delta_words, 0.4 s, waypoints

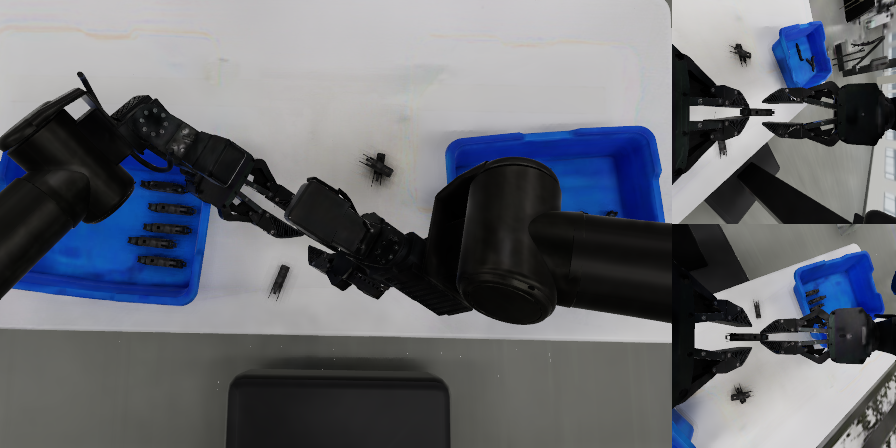R -12 713 82, -39 89 24, 51 0 86, 34. L -54 733 107, 69 61 -40, -50 0 -86, 13. Camera 851, 0 99 14, 100 0 0

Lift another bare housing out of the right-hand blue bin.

R right 14 up 26 near 6 ccw 1 tipright 1 open 1 L right 0 tipaway 0 close 13
